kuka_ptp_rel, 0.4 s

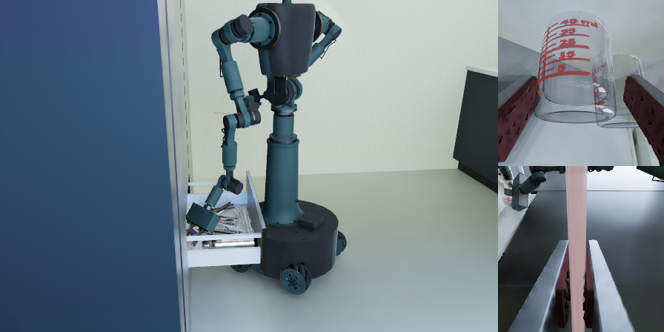R joints 123 -125 131 52 32 -109 -22, 305 2 419, -28 96 0, -1 0 100, 5. L joints -64 -82 117 -40 65 49 15, 122 610 43, 14 63 -77, -98 21 0, 51. Base. Camera -983 1769 943, 54 -77 -34, -82 -57 0

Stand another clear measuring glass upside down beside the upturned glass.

R: GRIP(2.5)
L: PTP_REL {A1 2.59, A2 0.01, A3 -0.53, A4 -7.03, A5 -1.51, A6 2.43, A7 4.57}
L: GRIP(50.6)
